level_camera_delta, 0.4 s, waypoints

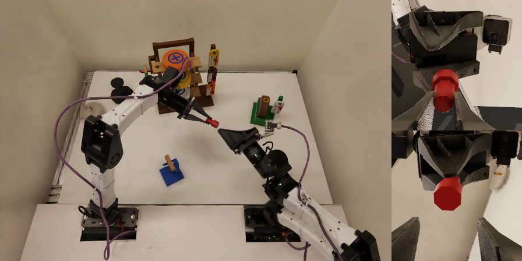R 101 680 393, -57 -15 81, 26 90 35, 45. L 45 681 441, 86 38 -34, 49 -43 76, 15. Camera 964, 1 86 50, 100 -1 0

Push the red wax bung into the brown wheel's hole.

R490494515497500498499 L500501500500500500485
